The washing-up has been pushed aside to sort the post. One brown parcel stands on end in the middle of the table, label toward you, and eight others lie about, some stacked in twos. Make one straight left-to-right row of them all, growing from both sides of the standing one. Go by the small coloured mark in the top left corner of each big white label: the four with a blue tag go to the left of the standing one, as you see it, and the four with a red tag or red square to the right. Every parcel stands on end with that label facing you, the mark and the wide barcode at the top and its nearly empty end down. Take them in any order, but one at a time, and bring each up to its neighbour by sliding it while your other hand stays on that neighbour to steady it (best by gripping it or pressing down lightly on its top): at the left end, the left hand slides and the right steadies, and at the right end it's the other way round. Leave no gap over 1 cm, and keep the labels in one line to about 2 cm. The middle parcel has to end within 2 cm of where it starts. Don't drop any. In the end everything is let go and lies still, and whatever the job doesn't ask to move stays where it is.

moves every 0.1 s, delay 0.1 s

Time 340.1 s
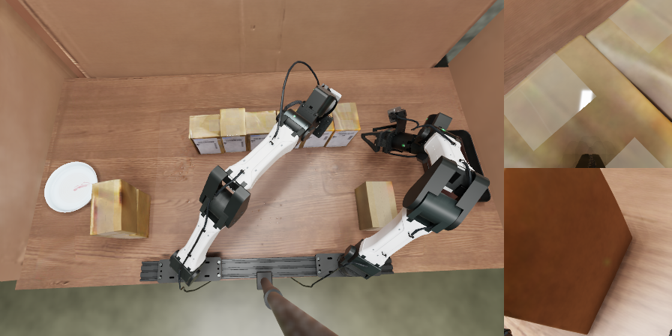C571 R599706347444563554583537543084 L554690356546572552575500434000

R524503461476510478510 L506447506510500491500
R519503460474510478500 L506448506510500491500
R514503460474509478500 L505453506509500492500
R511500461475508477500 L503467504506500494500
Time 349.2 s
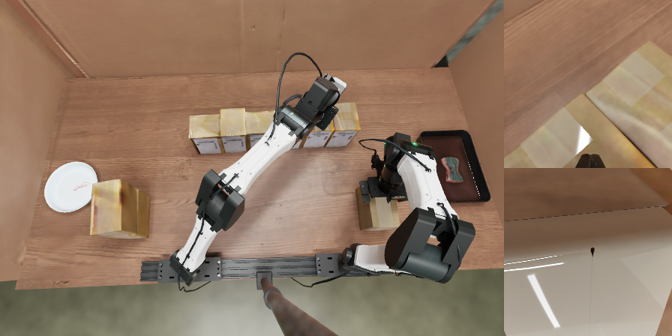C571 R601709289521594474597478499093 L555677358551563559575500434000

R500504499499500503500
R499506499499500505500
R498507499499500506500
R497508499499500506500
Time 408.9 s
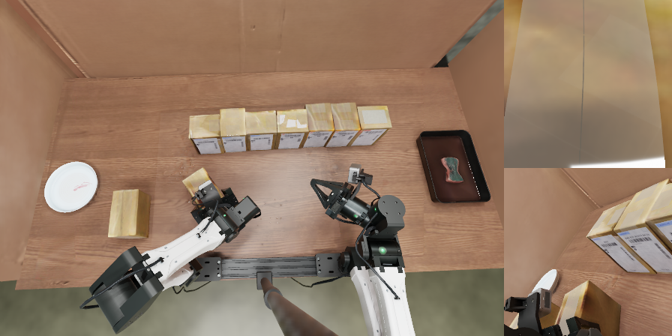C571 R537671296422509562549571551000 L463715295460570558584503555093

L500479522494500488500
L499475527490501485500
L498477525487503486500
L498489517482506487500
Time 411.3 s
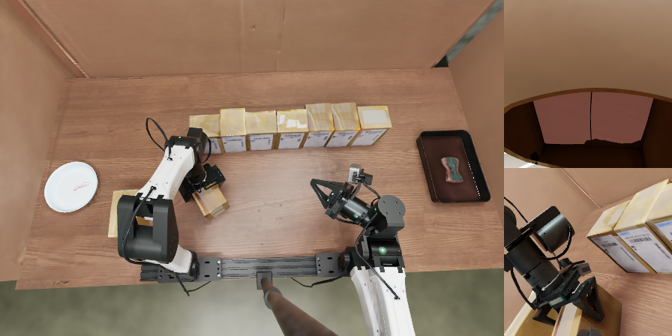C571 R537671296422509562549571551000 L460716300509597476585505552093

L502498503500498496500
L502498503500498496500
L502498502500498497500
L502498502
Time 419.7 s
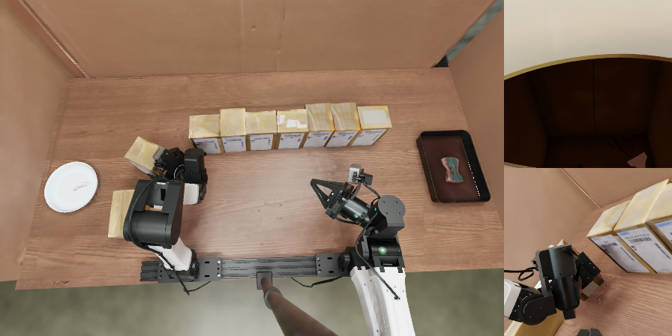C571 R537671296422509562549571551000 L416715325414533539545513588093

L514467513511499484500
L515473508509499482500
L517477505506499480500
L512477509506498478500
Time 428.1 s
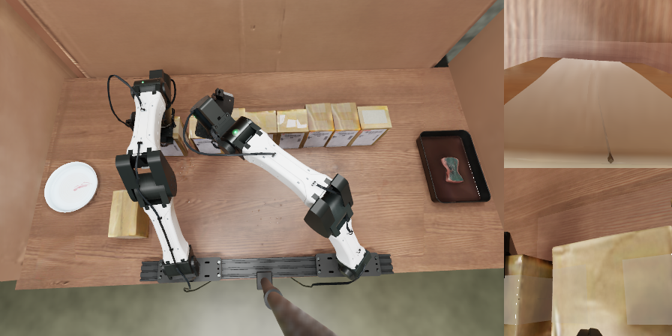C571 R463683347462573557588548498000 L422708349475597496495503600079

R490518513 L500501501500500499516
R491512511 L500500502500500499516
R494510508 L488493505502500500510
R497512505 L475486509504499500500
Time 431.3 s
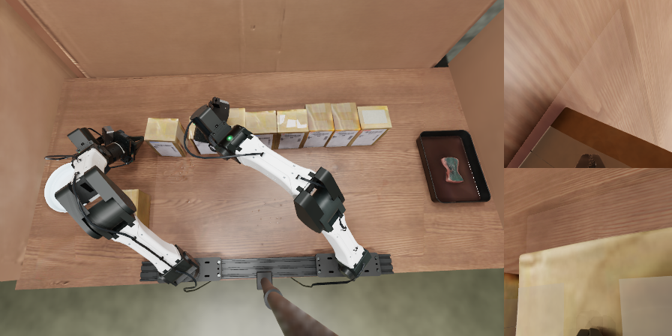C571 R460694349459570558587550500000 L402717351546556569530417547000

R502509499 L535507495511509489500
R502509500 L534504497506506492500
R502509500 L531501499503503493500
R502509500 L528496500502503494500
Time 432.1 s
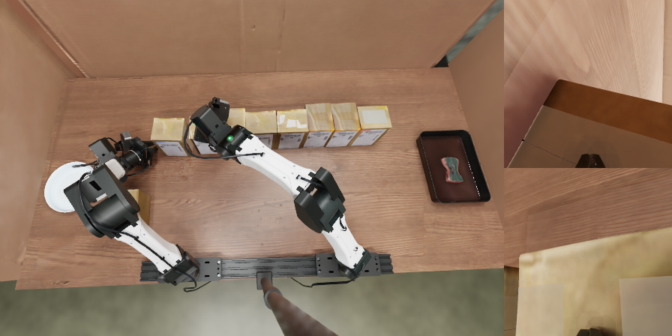C571 R460694349459570558587550500000 L415720350553546571527411538000

R502508500 L515496500501502497500
R502508500 L513497500501501497500
R502507500 L511497500
R502507500 L510497499500501497500
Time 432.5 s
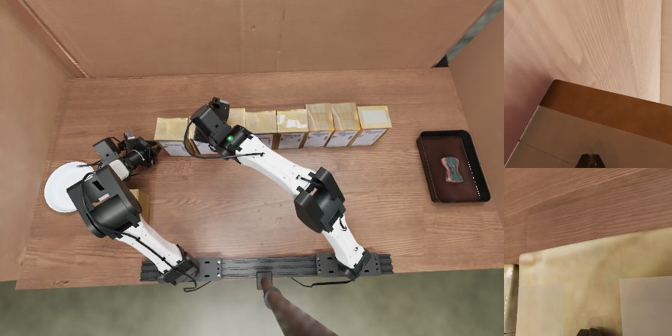C571 R460694349459570558587550500000 L417719350553545572526411537000

R502507500 L509497499
R502507500 L508497500
R502507500 L507497500501502498500
R501507500 L506497500501502498500
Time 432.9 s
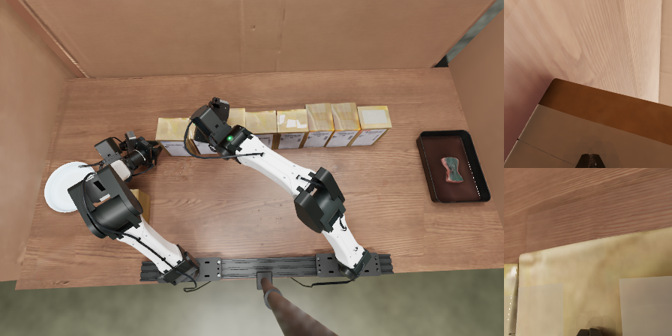C571 R460694349459570558587550500000 L418719350553546571525411538000

R501507500 L506497500501502498500
R502507500 L506497500501502498500
R501507500 L506497500501502498500
R501507500 L505497500
R502507500 L504498499
R501507500 L504498499
R502507500 L504498500
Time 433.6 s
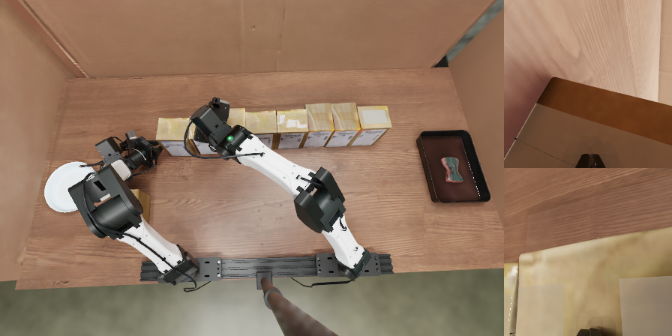C571 R460694349459570558587550500000 L419719350554545571525411538000

R501507500 L503498500
R501507500 L502498500
R501507500 L501498500
R501507500
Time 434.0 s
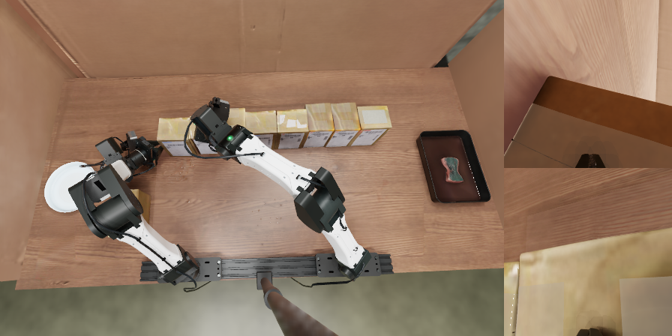C571 R460694349459570558587550500000 L419719350555544571524410537000

R501507500
R501507500
R501507500 L493500499501498501500
R501507500 L486500497501497501500
R500492501501501501500 L482500495500495500500
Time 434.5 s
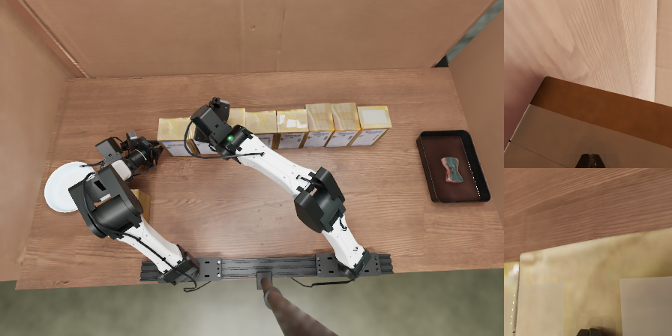C571 R460694349459570558587550500000 L420719350555544571525410536000

R499477502503501504500 L479500494500495500500
R498467502504501505500 L477501493500494501500
R498456502506501507500 L469493493499496507500
R498444502507501509500 L462484492499498513500
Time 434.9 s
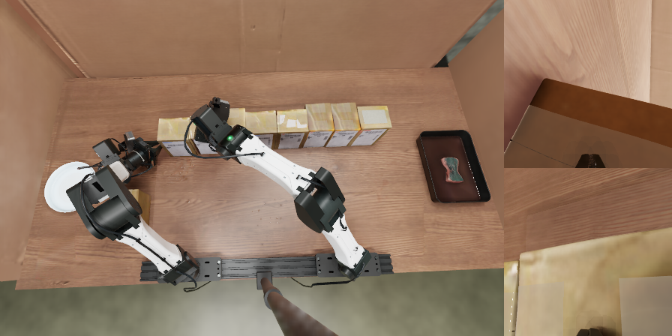C571 R460694349460571558587549500000 L418718347556544571521410539000

R498442502508501510500 L456474495504502523540
R497439503509501510500 L453468498508505531540
R496441504509501511500 L456472492508507535540
R496442504509501511500 L458477487507508536540
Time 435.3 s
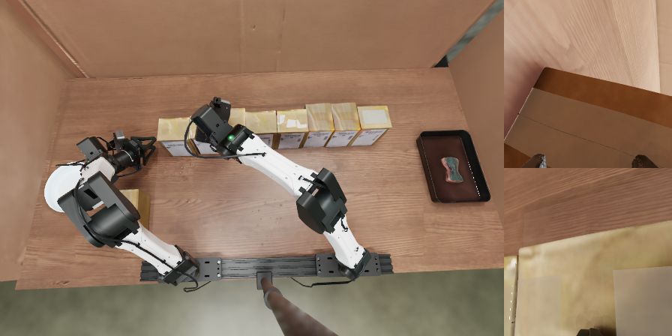C571 R461693348460571558587549500000 L411709344553551568536414536049

R496443504509501510500 L456481480506508536540
R496445504508501510500 L454481477507509535525
R496446504508501510500 L452483472507509533510
R495445505509501511500 L452484469507508532500
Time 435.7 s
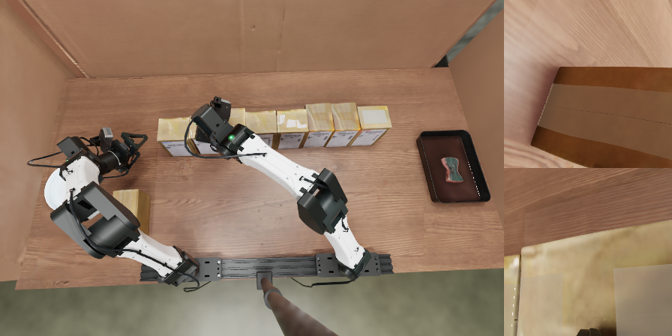C571 R461692348460571558587549500000 L404702337546559566559424526093

R495448505508501510500 L455487466506507529500
R496461504506501508500 L458488464506507527500
R497480503503501504500 L460490462506506525500
R499498502 L463491460505506524500
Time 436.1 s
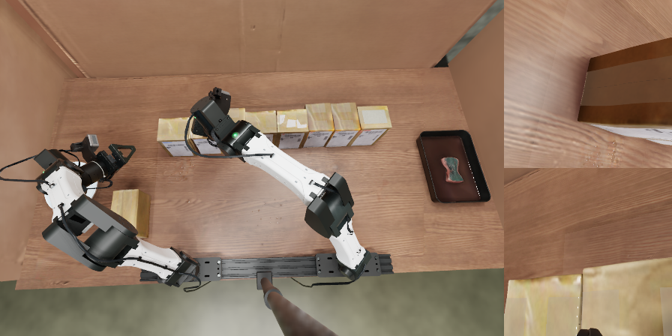C571 R460677349454562563582557504000 L395697326539562568574435517093

R499507501 L468492457504506522500
R500508501 L473495455503506520500
R500508501 L478497453502506519500
R500508501 L484499452501506517500
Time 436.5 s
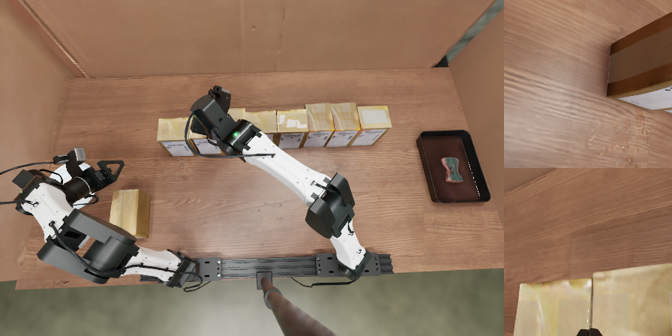C571 R460677349454562563582558504000 L389693313533563570584446509093

R500508501 L491502450500506516500
R500507501 L494505449499506514500
R500507501 L496506449499506514500
R500507501 L497507449499506514500
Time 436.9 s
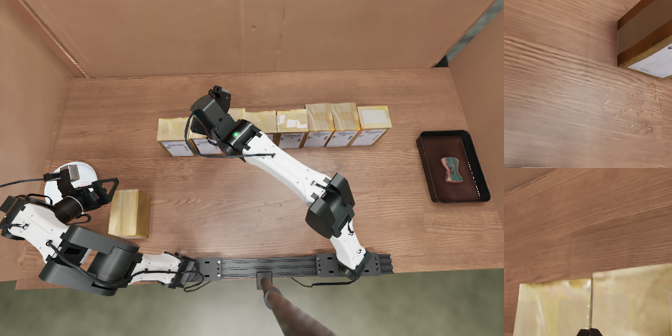C571 R460677349454562563582557503000 L389690299530564571589454504093

R499508500 L499507449498506513500
R499507500 L500507448498506513500
R500504500 L500509448498506513500
L500509448497507513500
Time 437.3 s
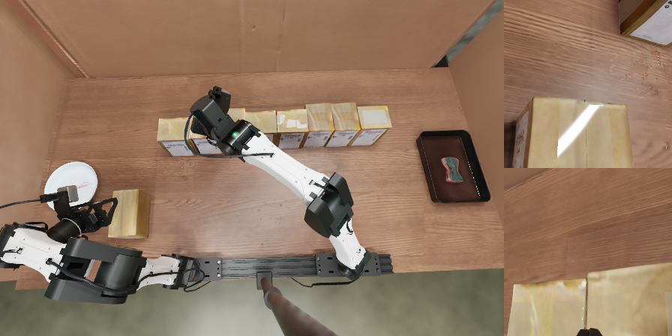C571 R460678350455563563582557503000 L391689285525565572593462501093

L501510448497507513500
L502510447497507513500
L504511449497507513500
L506512454497507512500
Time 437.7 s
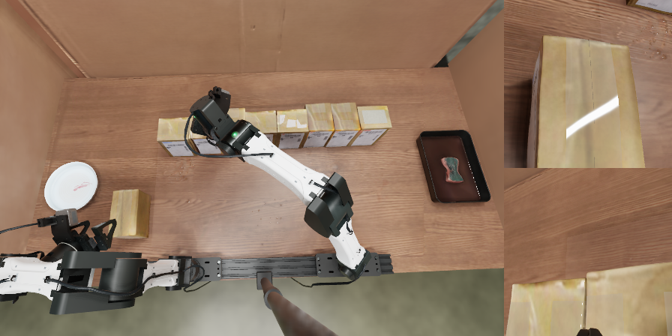C571 R460678350455563563582557503000 L391689271520566572596472499093

L507511462497507509500
L509515471497506507500
L511517477497506506500
L511518481497505505500
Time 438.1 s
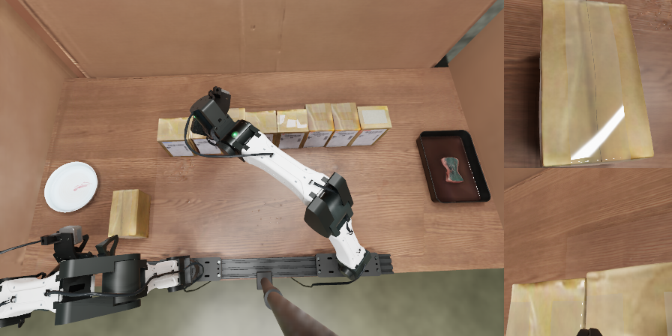C571 R460678350455563563582557503000 L394691263517567573598481495093

L507515484496503504500
L505513489496502502500
L505513492496501500500
L505513494496501498500
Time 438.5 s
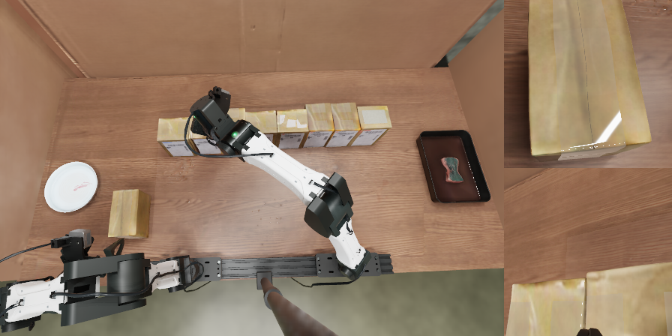C571 R460678350455563563582557503000 L395693262515567572599486493093

L505513496496501498500
L504513497496500498500
L504511497497500497500
L504509496497500496500
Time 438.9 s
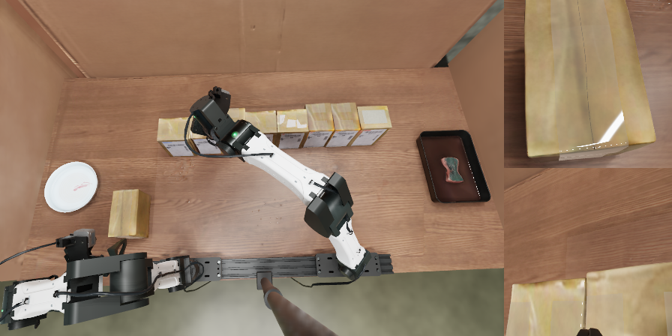C571 R460678350455563563582557503000 L396696263514568572599487492093

L503508495497500496500
L502507495497500496500
L502507495497499497500
L501507495497499497500
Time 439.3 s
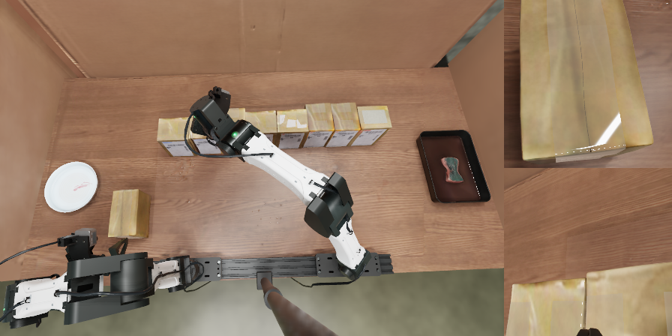C571 R460678350455563563582557503000 L396696263515568572599487492093

L502507495497500497500
L501505495497500497500
L501504496498500498500
L500503498
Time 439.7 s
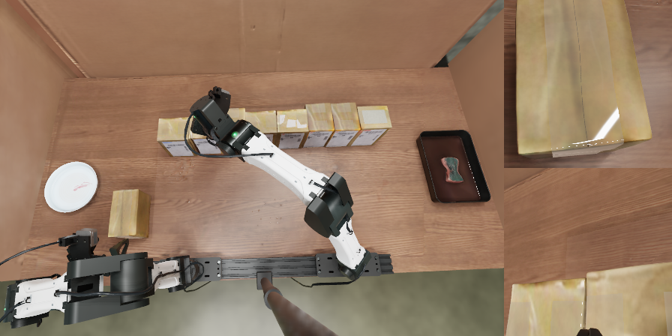C571 R460678350455563563582557503000 L397697262516569570599485492093

L500502499
hold
hold
hold
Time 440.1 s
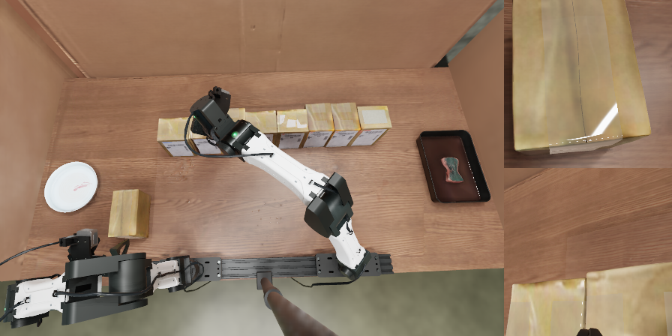C571 R460678350455563563582557503000 L397697262517570570598484492093

hold
L499502502
L499504504
L499506506500500499500
L501506506
L501506507
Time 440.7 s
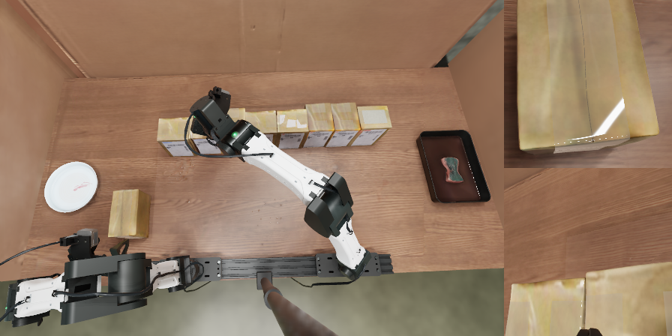C571 R460679350455563563583556503000 L396699262516570569598484493093

L500506508
L499506509
L500504508
L500504508
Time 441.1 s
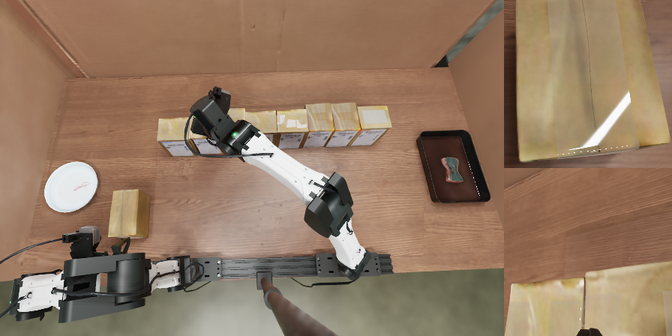C571 R460679350455563563583556503000 L396701264517571569598484492093

L500504509
L500504510
L501504510
L501504511
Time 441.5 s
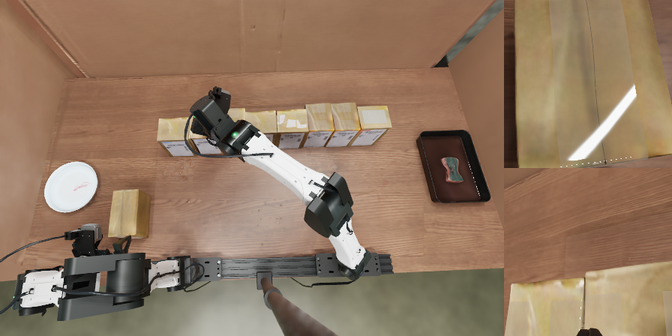C571 R460679350455563563583556503000 L396703265517571568598484492093

L501504511502499500500
L500501509
L501499507
L500497505
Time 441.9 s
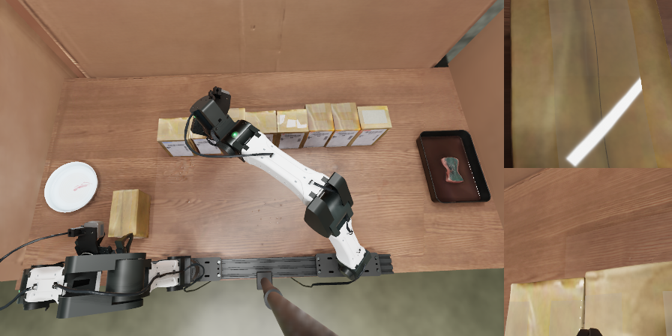C571 R460679350455563563583556503000 L396705267517572568598484493093

L500497505
L500497505
L500497505
L500497504
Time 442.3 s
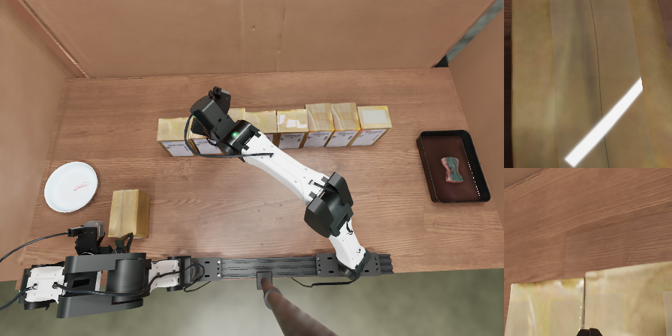C571 R460679350455563563583556503000 L396705267517571568598483493093

L500497503
L500498502
L500498501
hold
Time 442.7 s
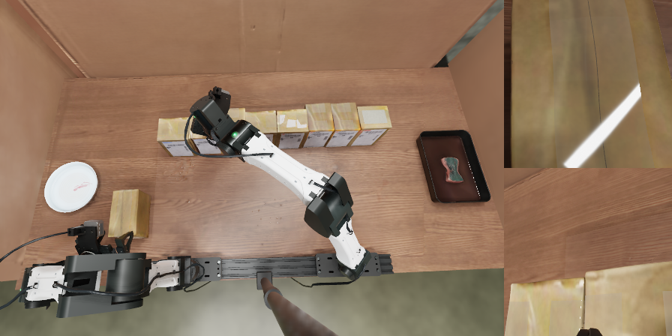C571 R460679350455563563583556503000 L396705268517570569598483493093

hold
hold
hold
hold
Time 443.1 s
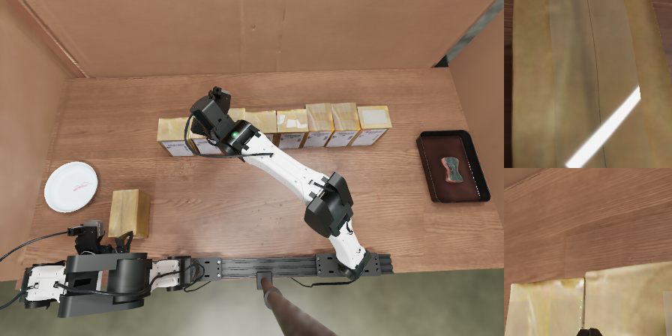C571 R460679350455563563583556503000 L396704268516570569598484493093

hold
L503500500499501498500
L506500500499502497500
L509500500498502496500
L509500500498502496500
L510501499497502495500
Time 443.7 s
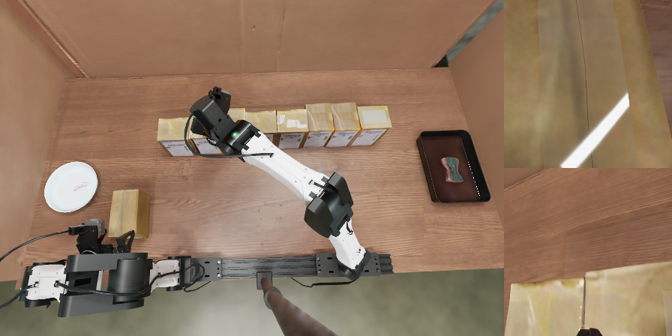C571 R460679350455563563583556503000 L398704269519569569598481492093

L508501498497502496500
L507502497496502497500
L507503496496502497500
L505505498497502497500
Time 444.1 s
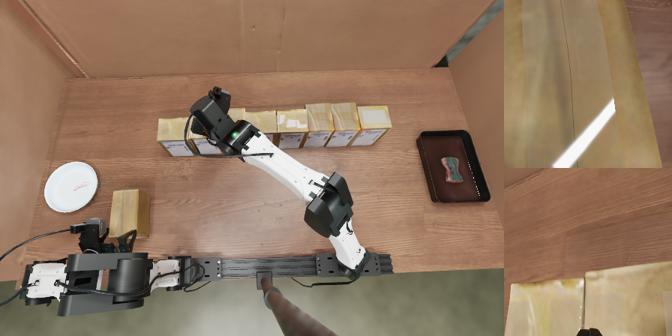C571 R460679350455563563583556503000 L400703269522569569597478491093

L503507500497501498500
L501508502
L501510503498500499500
L500510503
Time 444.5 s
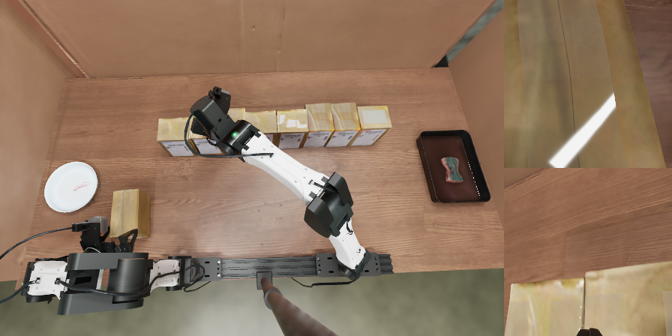C571 R460679350455563563583556503000 L399705270522570568597479490093

L500510503
L500508504500500498500
L500508504500498501500
L499508506500496504500
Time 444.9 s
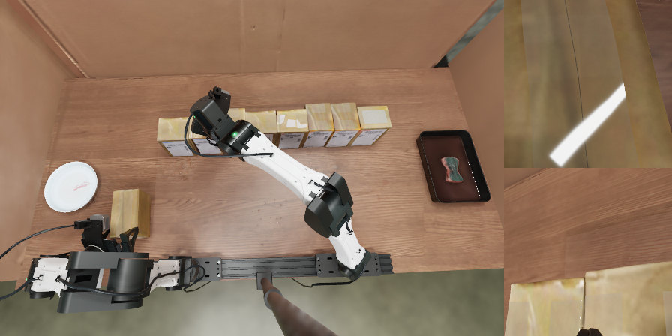C571 R460679350455563563583556503000 L399707272521571568598480490093

L500506507500494506500
L499502505501495505500
L501503505501495502500
L500506505501495502500
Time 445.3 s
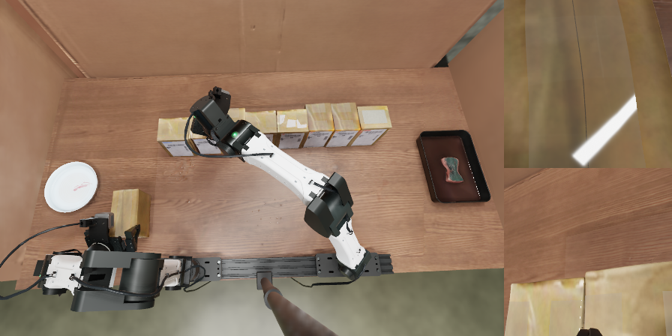C571 R460679350455563563583556503000 L398709273512572569599489495093

L500507506501495503500
L500506506501494503500
L501504504500495501500
L501505504500495500500
